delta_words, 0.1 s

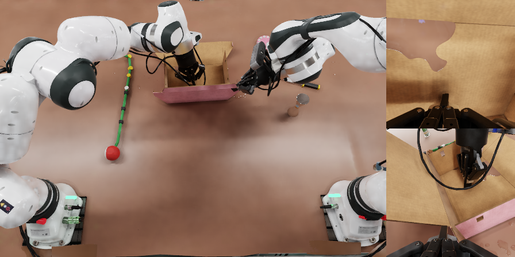R 147 903 526, -73 69 -2, 24 29 93, 0. L -7 1002 602, 25 91 -34, 97 -21 14, 0. Camera 1020, -1 93 37, 100 1 0

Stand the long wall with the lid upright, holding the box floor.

R right 11 up 24 near 8 tipnear 1 tipleft 2 close 1 L right 4 down 27 near 5 tipaway 0 close 1
